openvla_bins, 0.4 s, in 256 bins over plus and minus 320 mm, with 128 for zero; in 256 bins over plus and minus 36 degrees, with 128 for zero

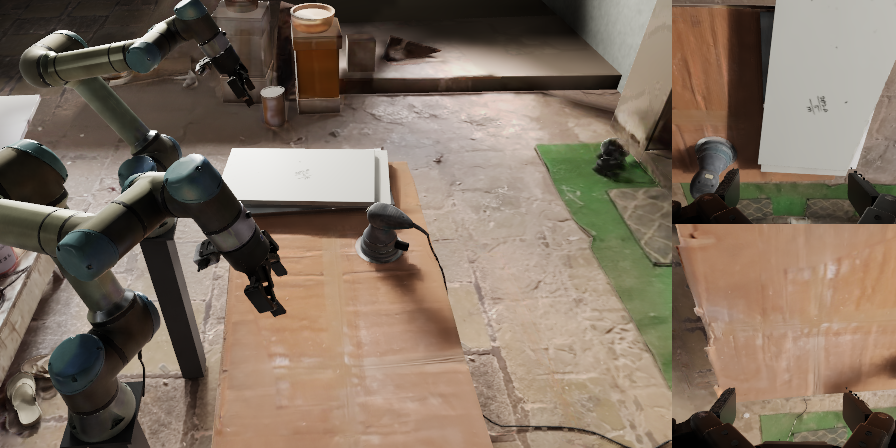R -100 129 1018, 39 65 65, -2 -70 71, 87. L -251 -382 1646, 47 63 63, -8 -67 73, 88. Camera 1212, 0 -76 -65

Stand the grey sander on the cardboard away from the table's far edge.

175 110 153 127 131 152 255 128 128 128 128 128 128 255
